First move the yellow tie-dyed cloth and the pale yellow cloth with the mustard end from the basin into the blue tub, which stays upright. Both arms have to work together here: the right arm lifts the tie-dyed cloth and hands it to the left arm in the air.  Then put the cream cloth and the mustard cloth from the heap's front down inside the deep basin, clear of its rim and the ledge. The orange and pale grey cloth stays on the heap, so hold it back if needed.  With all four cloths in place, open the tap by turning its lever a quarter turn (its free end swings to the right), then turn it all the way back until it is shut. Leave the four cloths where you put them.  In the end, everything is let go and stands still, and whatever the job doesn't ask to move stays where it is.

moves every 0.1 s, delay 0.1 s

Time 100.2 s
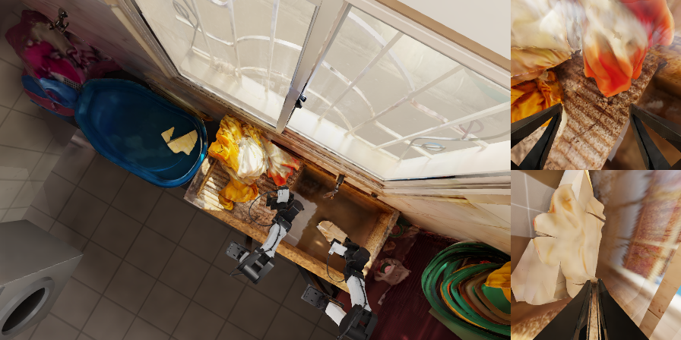C586 R625869184514583554524444579010 L530853246483572567598516508092

R502527483503505496491 L489461499489516509500
R499531479500505499491 L485461502488516510500
R496528481497503501491 L483462501488517510500
R493527482495502503491 L483462501487518510500
R490523485494501504491 L483462501487519510500
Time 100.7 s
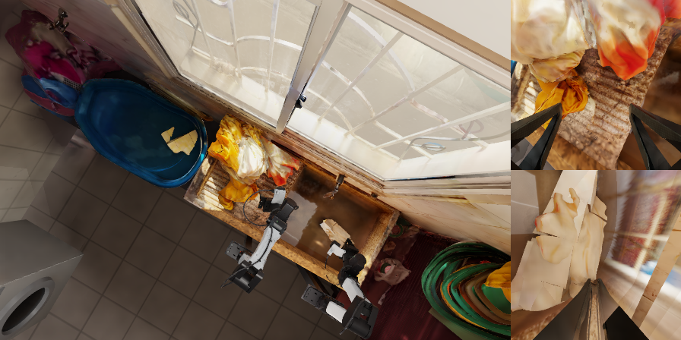C586 R628873182524574563523433570010 L519842241480583552595531488092

R489522486494500505491 L483462501487519510500
R488521487494499506491 L492470504493515506500
R488521487494499506491 L493472505495514506500
R487521488494499506491 L491474502493513506500
R487521488494499506491 L488473502493512507500
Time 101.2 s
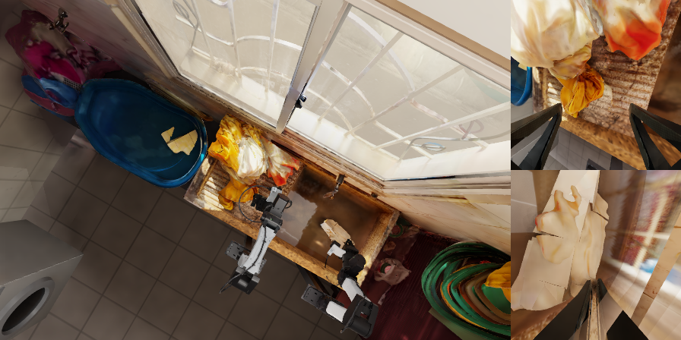C586 R629874181526573563523432570010 L510834238476589539587537467092

R489517489494499505491 L494477505497510504500
R488516490495498505491 L496481505498509503500
R488516490495498505491 L496482503497508503500
R489515492495498505491 L496482504497507503500
R489514492495498505491 L497482505498507503500
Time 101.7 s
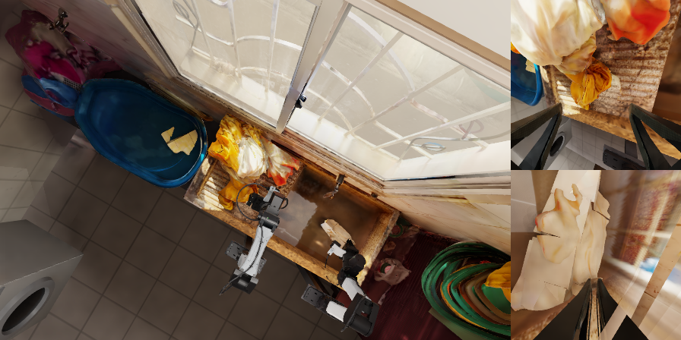C586 R630874181527574562524432570010 L506829237474591533581539456092

R489514492495498505491 L497485505498506503500
R489514492495498505491 L497487504498506503500
R489514492495498505491 L497488504498505503500
R488514491495498505491 L497488504498505503500
R488514491495498505491 L499489506499504502500
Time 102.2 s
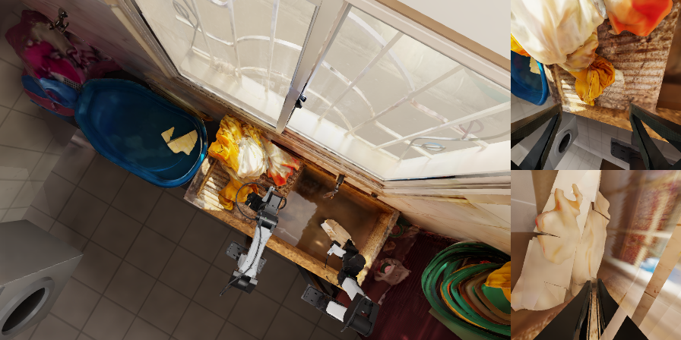C586 R630874181527574562524432570010 L503826237472591531577540451092

R489514492495498505491 L501491506500503501500
R489514492495498505491 L502493506
R489514492495498505491 L502493506
R488514492495498505491 L502494505
R489514491495498505491 L502494505
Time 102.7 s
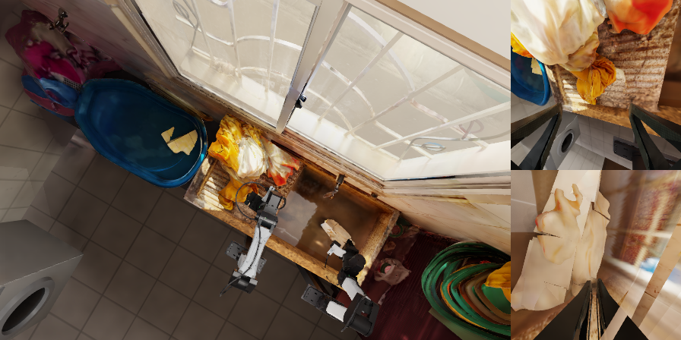C586 R630874181527574562524432570010 L503824237472591530576540449092

R489514492495498505491 L501495504
R489514492495498505491 L501497503
R489514491495498505491 L500498501
R488514491495498505491
R488514492495498505491
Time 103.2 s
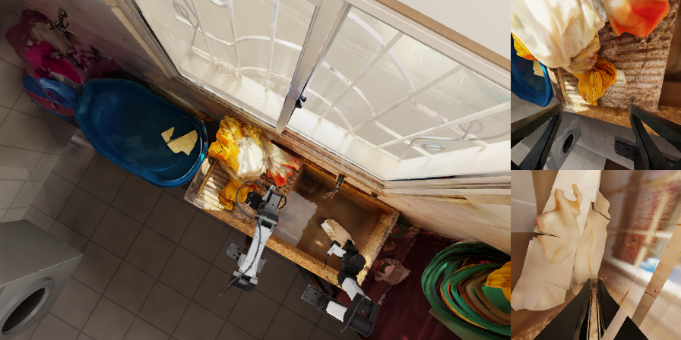C586 R630874181527574562524432570010 L503823238472591531575541448092

R489514492495498505491
R489514492495498505491
R489514492495498505540 L499502501
R489514492495498505540 L498505501
R493507497498497502536 L493515502500498500495
R506489513505498496512 L490525503500497500495
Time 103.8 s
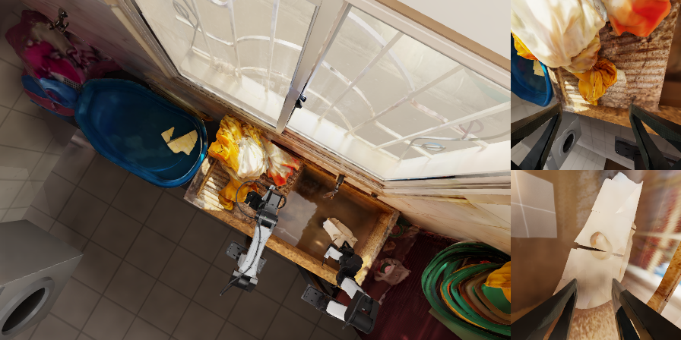C586 R624882174519582554530443576051 L503823239472591532576541449091

R508483513505498495506 L484539499497496501500
R508480510504499495500 L482547497495496501500
R508480510504499495500 L487537494495498501500
R509469507504499495500 L488536494495499501500
R509460503503499496500 L489537497497499500500
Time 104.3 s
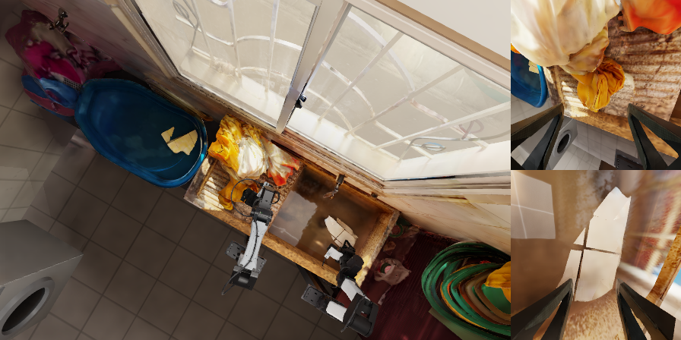C586 R624879174519581555530442576059 L497834242471590532578542454088

R512447505506499495500 L488539497496499501500
R514442507507500495500 L490538494495500501500
R515455507507501495500 L494527493495500500500
R516459508509504499500 L494526494496500500500
R514462504509507504500 L494527496497501500500
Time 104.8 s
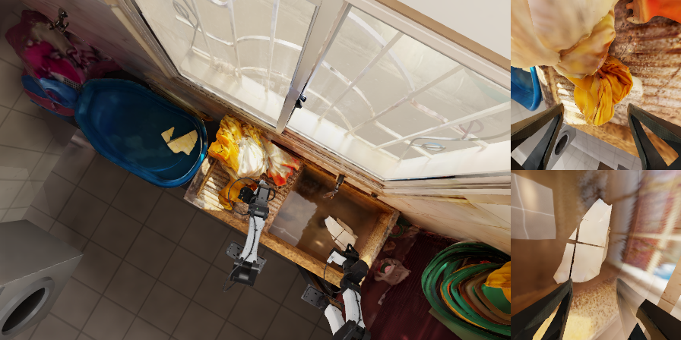C586 R624865173517581556531441575059 L494843244470590531579542456088

R513459504512510508500 L494530495496501500500
R514457508515513511500 L494529493495501500500
R512459507515515513500 L496523493495501500500
R511460506515515515500 L496518491496501500500
R511459505515516515500 L497514491497500501500
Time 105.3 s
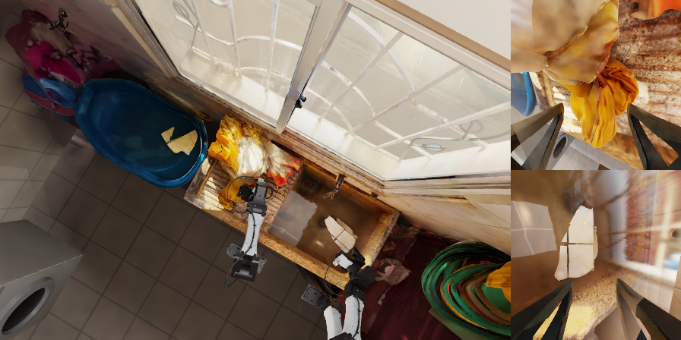C586 R625855171514577562550441563059 L492849246471590531579541455088

R511459505515516516500 L497512491497500501500
R511459505515516516500 L497512490497500501500
R510460505515516517500 L497512490497500501500
R510462505513516517500 L497511490497500501460
R509465505512516518500 L497508492497500501460
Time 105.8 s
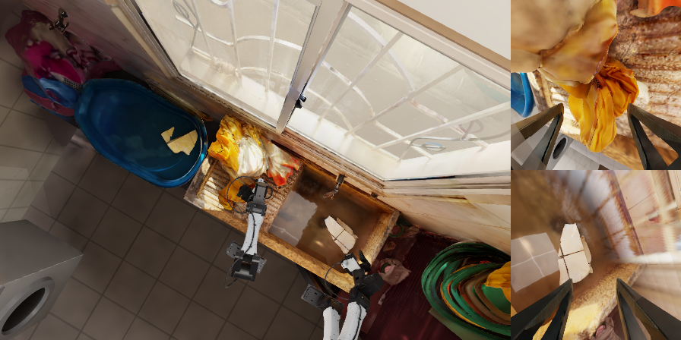C586 R627845171509571570574448543059 L493851246472591530580540454077

R509467506511515518500 L493504495498499503460
R508469506510515519500 L489501497500498506460
R508470506510515519500 L487499499501498507461
R508470506510516519500 L485498501501497509468
R508471505509516520500 L484498501501497509473
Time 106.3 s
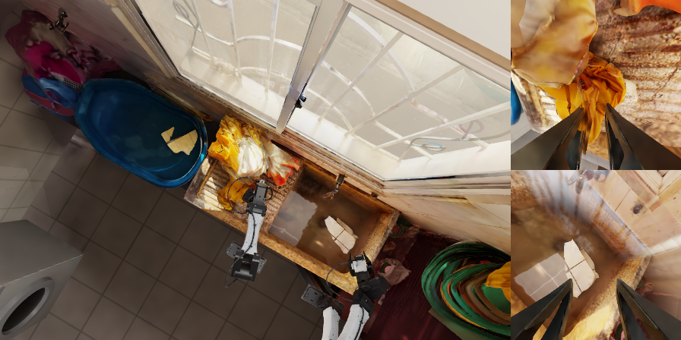C586 R627838172504567574592468524059 L495853244478593528580534451027

R509470504509515520500 L484498501502496508475
R509470505509515519500 L485498501502496508475
R508470505509515519500 L485498501501496508475
R507476504507511513500 L485498501501496508490
R508476503507511512500 L485497501502496508490
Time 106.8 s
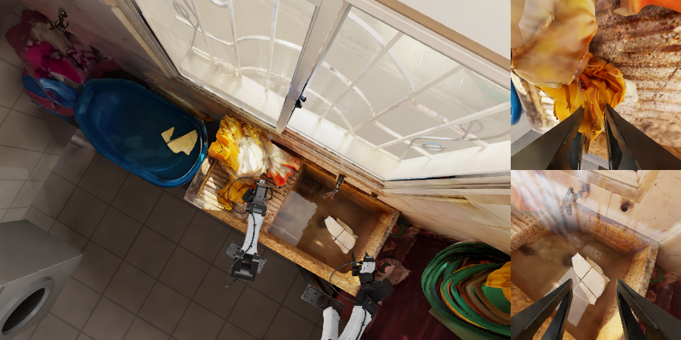C586 R628833173500562578600494505059 L495853244478593528580534451026

R508476502506510511500 L485497501502496508490
R509475502506510511500 L485498501501496508490
R509474503507510511500 L485498501501496508490
R509475503507511511500 L485497501502496508490
R508477502506509508500 L485497501502496508490
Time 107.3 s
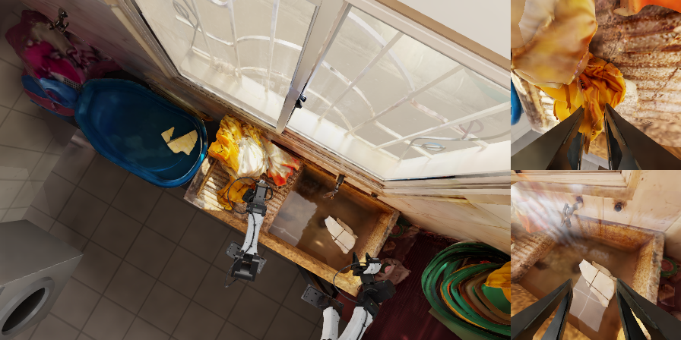C586 R628830174497559581599513494059 L495853244478593528580534451026

R509478502505507505500 L485498501501496508490
R509478502505506502500 L485498501501496508490
R509481501504504499500 L485498501502497508490
R509483501504503498500 L485497501502497508490
R509483501504502496500 L485498500501497508490
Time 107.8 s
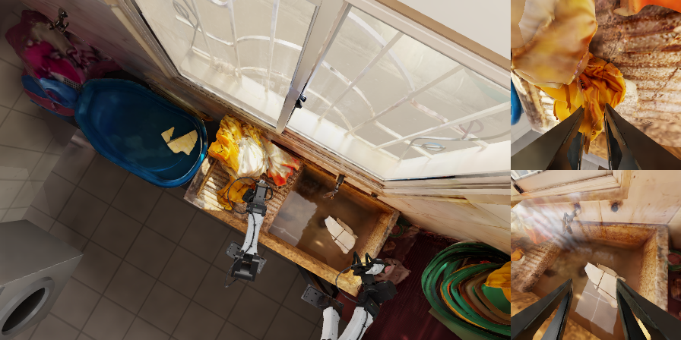C586 R628828174497557582596524488059 L495853244478593528580534451026

R509483500503502496500 L485498501501496508490
R507486501503502496500 L485498501501496508490
R504491500502501497500 L485497501502496508490
R502498500 L485497501502496508490
R502499500 L485498501501496508490
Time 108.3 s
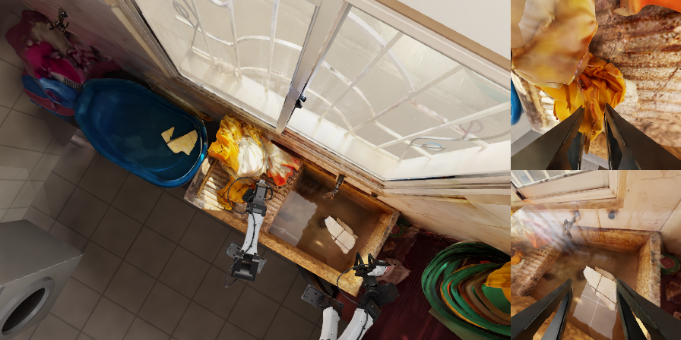C586 R630824175499555584597521487059 L495853244478593528580534451026

L485498501501496508490
L485497501502496508490
L485498501502496508490
L485498501502496508490
L485498501501496508490
L486497499501496508490
L487496498502496508490
L491493494502496508490
L495489489502496508490
L501484483502496507490
L506478479502497506490
L511470478504497503490
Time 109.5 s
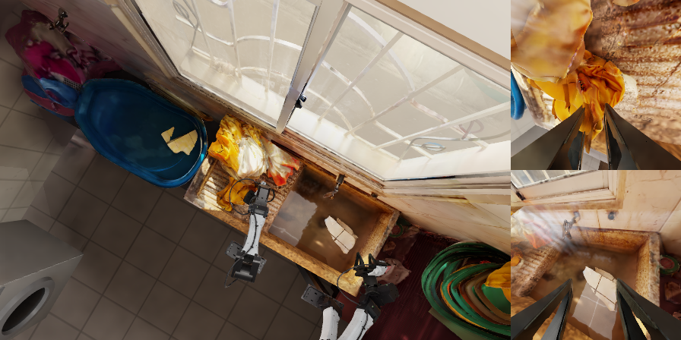C586 R630824175500554584597521486059 L496853240473593526579537450024

L514464480506497501478
L522457482508501499484
L526451482509503497485
L530443483511507495485
L532436486513509494490
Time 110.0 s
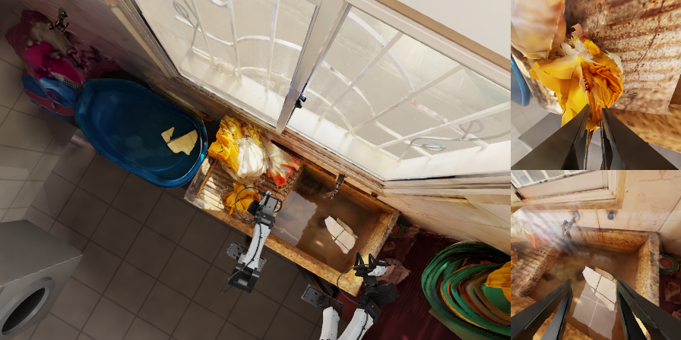C586 R630824175500555584597521486059 L500845227468592522574538444016

L539432490514511492490
L544431494515513490490
L548443495513515490490
L550453495511516489490
L547461497509514489490
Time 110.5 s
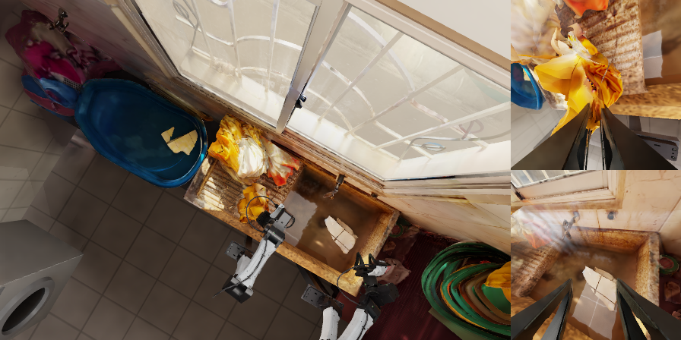C586 R630824175500555584597521486059 L512830218475592529563539432015

L547464495506514489490
L549467493505515489490
L549471493504515489490
L539474495503511489490
L535474496503510489490
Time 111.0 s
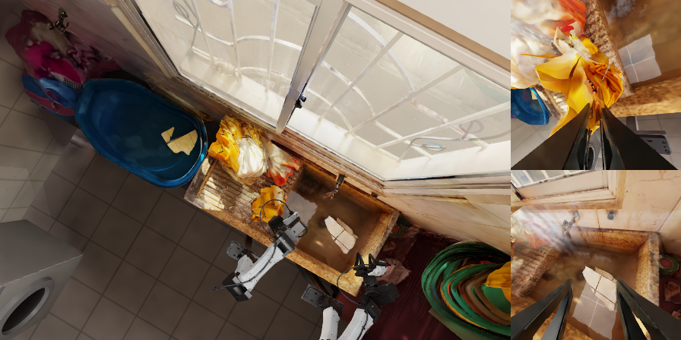C586 R630824175500555584597521486059 L526825215485593534551537422015

L533474496503510490490
L534473496503511491490
L532474496503510491490
L529474496503509491490
L526475496503508491490
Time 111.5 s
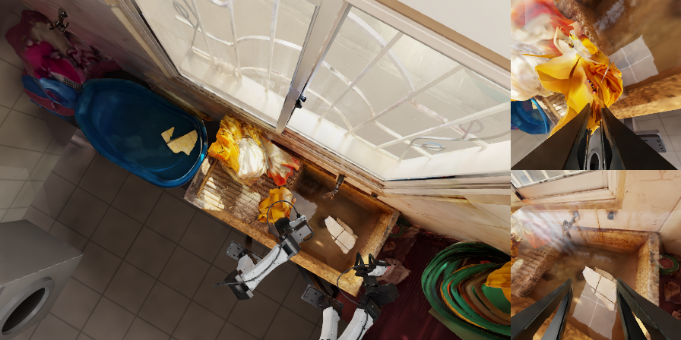C586 R630824175500555584597521486059 L533824213490594534545534417015

L524475497503507491490
L524475497503507490490
L524475497503507490490
L525474496503508490490
L523475497503507491490
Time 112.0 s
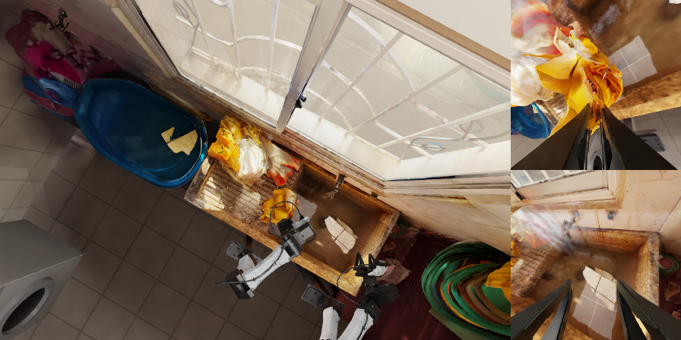C586 R630824175500555584597521486059 L536823212492594533541533415015

L521475498503506491490
L518476499503504491490
L517476499503504491490
L517476499503504491490
L517476499503504491490
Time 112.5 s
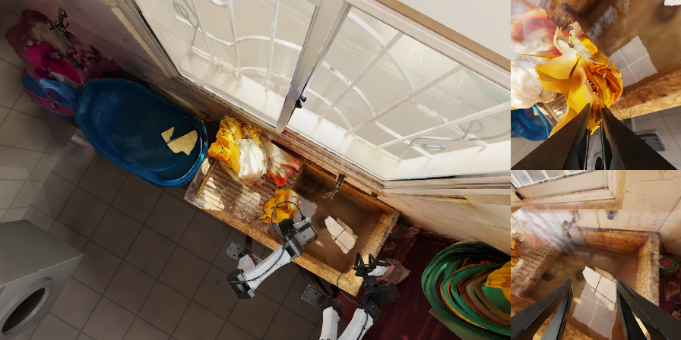C586 R630824175500555584597521486059 L538823212494594533540533414015

L515479499503503492490
L509485499503502494490
L504490499502501496490
L501493500501500497490
L501494500
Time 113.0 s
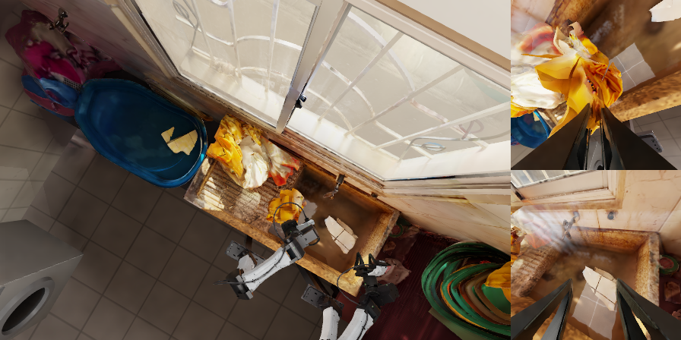C586 R630824175500555584597521486059 L541819212500594535539532414015

L500495501
L500498501
L500499501
hold
hold
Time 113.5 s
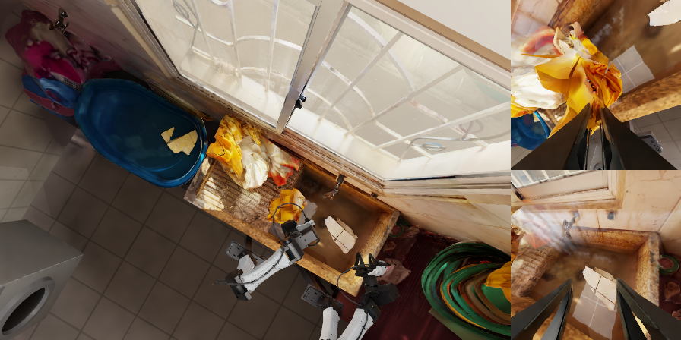C586 R630824175500555584597521486059 L542817212502593536539532414015

L503501499500501500490
L506503497
L519507491498504500490
L530512485496506500490
L528513487496505500490
L530521486495504500490
L531525485495504500490
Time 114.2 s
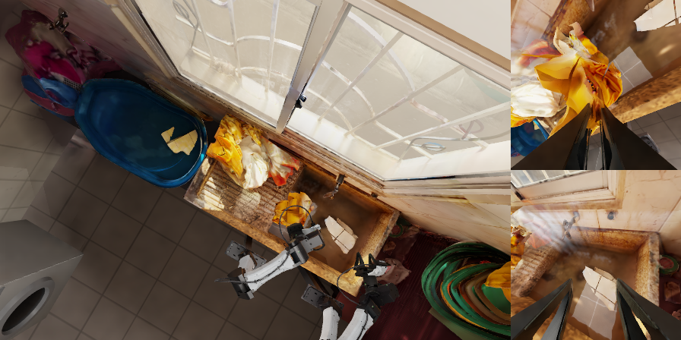C586 R630824175500555584597521486059 L549818208506594534533530411015

L532526485495504501490
L528534485494504502490
L523541486494503502490
L519544488494502502490
L510553487493502505490
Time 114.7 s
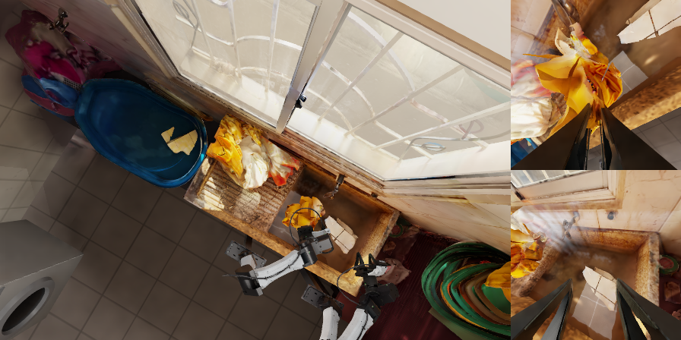C586 R630824175500555584597521486059 L563825204513594531527527408015

L503561486492501507490
L501564485492501508490
L499564486493501507490
L497563488494501507490
L494562490494500507490
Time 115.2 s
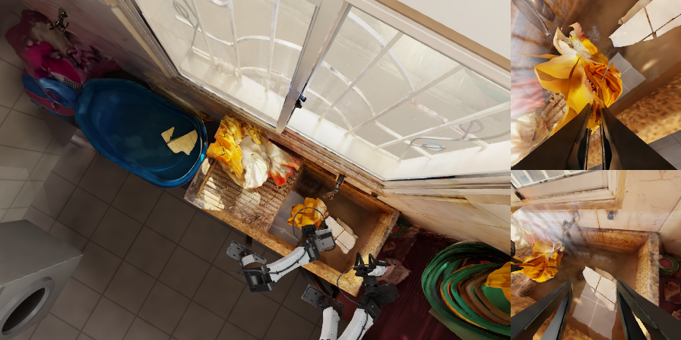C586 R630824175500555584597521486059 L569842202514595527525523406015

L491563491495500507490
L489564492495500507490
L487563492495500508490
L485564493495500508490
L484563494495500508490
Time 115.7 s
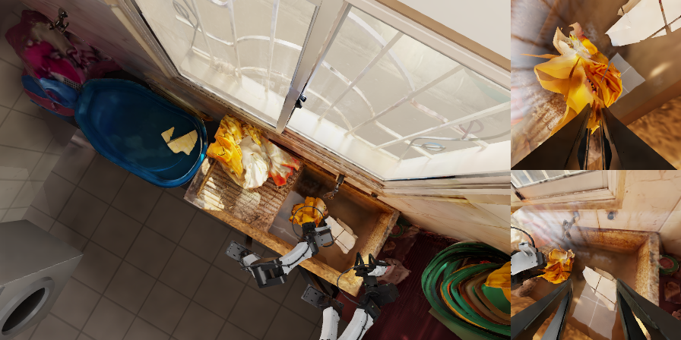C586 R630824175500555584597521486059 L572860203515595527525523406015

L482557493495500508490
L481552493495500508490
L481546493496500507490
L481542494496500507490
L479536493496500507490
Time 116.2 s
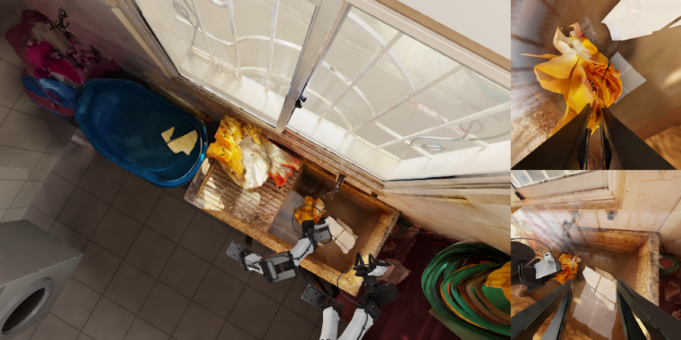C586 R630824175500555584597521486059 L574874204515595526524522406015

L478534493496500507490
L477532494496500507490
L477533493495500508490
L475533493495499508490
L475534493495499508490
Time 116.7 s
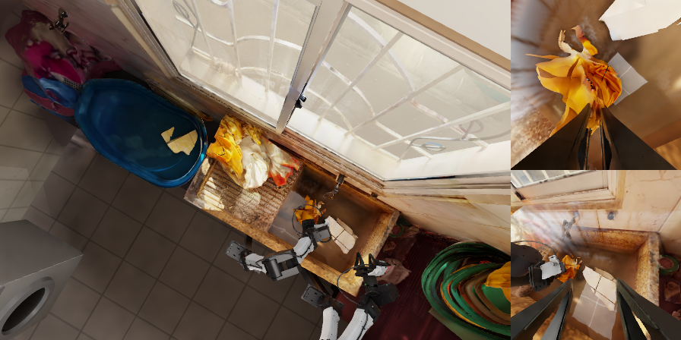C586 R630824175500555584597521486059 L575878204515595526523523405015

L476531494495499507490
L475531494495499508490
L475531494495499507490
L476529494496499507490
L476527493496499507490
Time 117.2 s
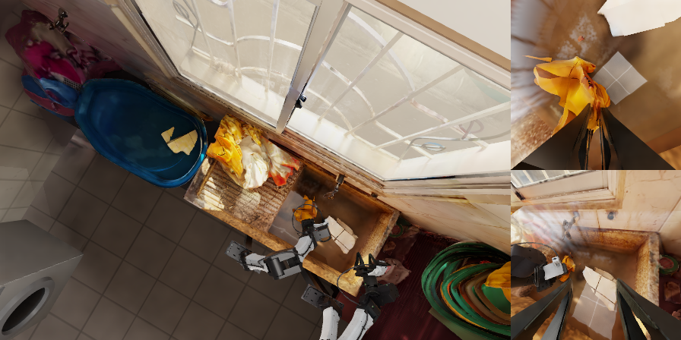C586 R630824175500555584597521486059 L575881204514595526523522405014

L476526493495499507490
L476526493496499507490
L476525493496499507490
L476525493496499507490
L478521494496499506490
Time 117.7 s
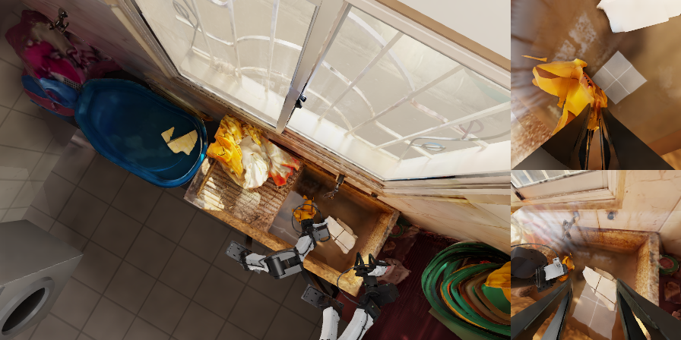C586 R630824175500555584597521486059 L573883204513596526523522405013

L486512496497499504490
L494504497
L494504497
L494504497
L494503497
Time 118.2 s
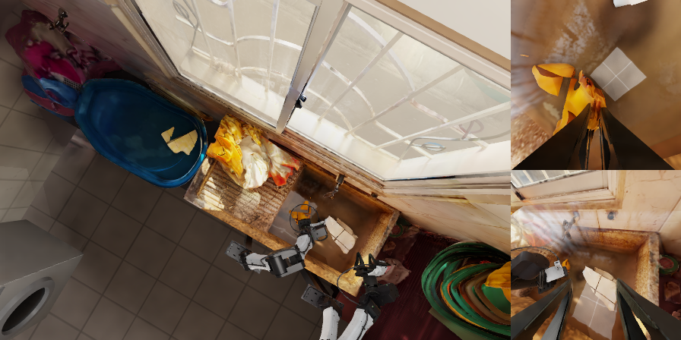C586 R630824175500555584597521486059 L571887203510597524523521405013

L495503498
L496502499
L497502500
L497501500
L498501500
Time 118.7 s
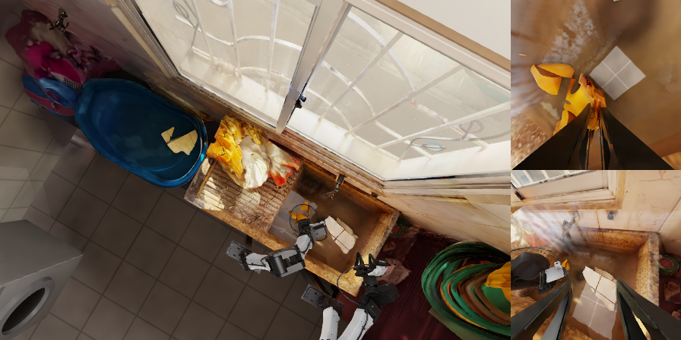C586 R630824175500555584597521486059 L570887203510597523523520405013

hold
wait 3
L499500501500500500540
L499500501500500500540
L499500502501500500540
L496500505502499501520
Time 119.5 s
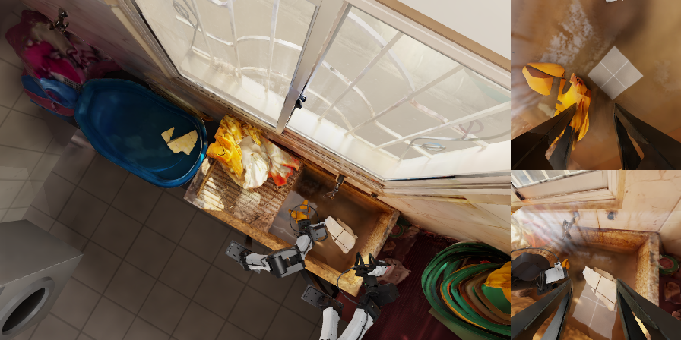C586 R630824175500555584597521486059 L571887201511597520522518404054

L495500506503499502512
L494501508503499502500
L494501508503499502500
L494501508503498502500
L493501508503498502500
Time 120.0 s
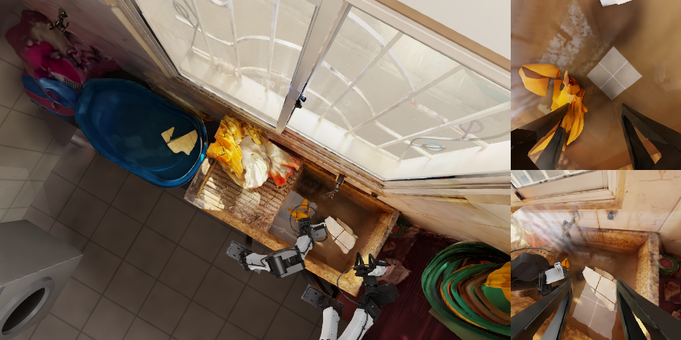C586 R630824175500555584597521486059 L571887200511597520521517404069

L493501508503498502500
L493501508503498502500
L492494508503498502500
L491488507503498502500
L490473507503498502500
L490460506503498501500
L494459506504499499500
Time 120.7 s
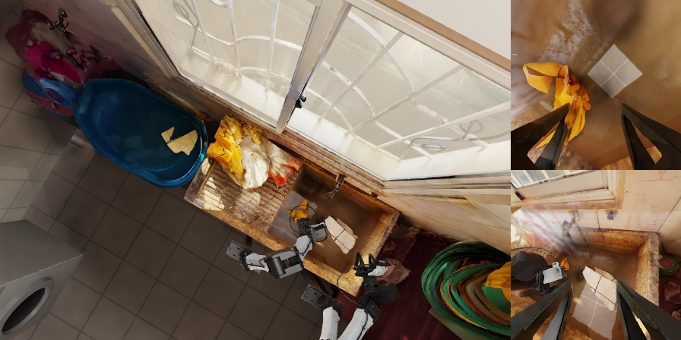C586 R630824175500555584597521486059 L568884201507598520522518404069

L501457504503499494500
L501453499502500493500
L500453497501499493500
R499500501 L498453499501498491500
R499500502499501500500 L493455499501496490500
